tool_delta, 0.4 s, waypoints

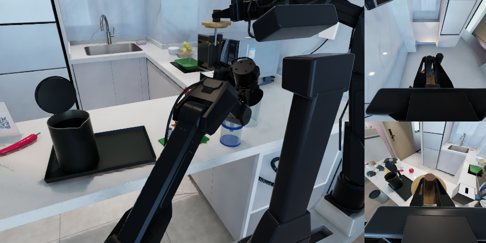R 106 70 776, -81 19 56, 57 0 82, 22. L 120 219 776, -41 -21 89, -91 -1 -42, 16. Camera 533, 0 49 87, 100 0 0

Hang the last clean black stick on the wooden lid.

R501500499500500500478 L502500500499499500515
